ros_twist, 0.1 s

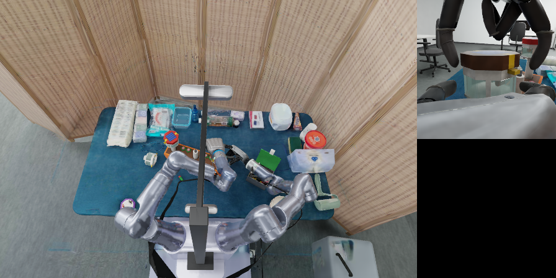R 409 -91 167, -25 97 -1, 97 25 2, 87, tips -17 78 138, -22 154 133, -28 82 85, -45 82 78, -63 85 72. L 412 -80 205, 6 -26 -96, 98 19 1, 91, tips 0 71 141, 10 154 148, 16 84 79, 34 89 74, 51 88 66. Camera -188 -7 1331, 52 -1 -85, 2 -100 3

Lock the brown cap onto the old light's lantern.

right_twist: {linear: {x: 0.004, y: -0.039, z: 0.023}, angular: {x: 0.07, y: 0.00, z: 0.01}}
right_gripper: {position: 0.094}
right_thumb: {thumb_x: 0.000, thumb_y: 0.000, thumb_z: 0.000}
right_index: {index_x: 0.000, index_y: 0.000, index_z: 0.000}
right_middle: {middle_x: 0.000, middle_y: 0.000, middle_z: 0.000}
right_ring: {ring_x: 0.000, ring_y: 0.000, ring_z: 0.000}
right_little: {little_x: 0.000, little_y: 0.000, little_z: 0.000}
left_twist: {linear: {x: -0.026, y: 0.016, z: 0.100}, angular: {x: 0.00, y: 0.00, z: 0.00}}
left_gripper: {position: 0.097}
left_thumb: {thumb_x: 0.000, thumb_y: 0.000, thumb_z: 0.000}
left_index: {index_x: 0.000, index_y: 0.000, index_z: 0.000}
left_middle: {middle_x: 0.000, middle_y: 0.000, middle_z: 0.000}
left_ring: {ring_x: 0.000, ring_y: 0.000, ring_z: 0.000}
left_little: {little_x: 0.000, little_y: 0.000, little_z: 0.000}
